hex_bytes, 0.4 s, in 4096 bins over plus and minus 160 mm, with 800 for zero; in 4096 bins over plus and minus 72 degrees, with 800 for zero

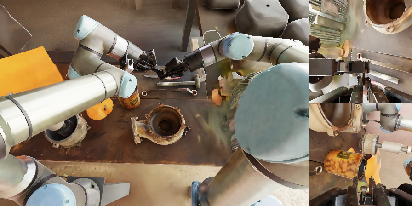R 12 569 397, -91 34 -21, -30 -93 -21, 22. L -8 561 423, 70 71 3, -71 70 -9, 8. Camera 755, -3 90 43, 100 3 0

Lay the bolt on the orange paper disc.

A247635B49698CE756C2B7758F76CE7718187E1FFF
